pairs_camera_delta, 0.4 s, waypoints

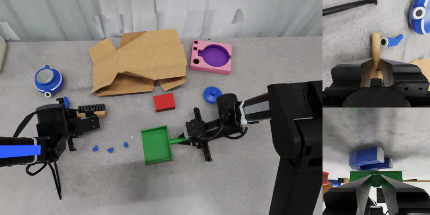R 66 108 737, -82 34 46, 16 91 -38, 17. L -299 35 766, -8 -27 96, -9 -96 -28, 14. Camera 740, 1 -39 -92

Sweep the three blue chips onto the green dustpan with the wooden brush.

R: position x=-27 y=+0 z=-6 rotation rx=-0.4 ry=+1.7 rz=+2.4 grip=-17 | L: position x=+8 y=+12 z=-36 rotation rx=-6.3 ry=+4.5 rz=-9.4 grip=-14
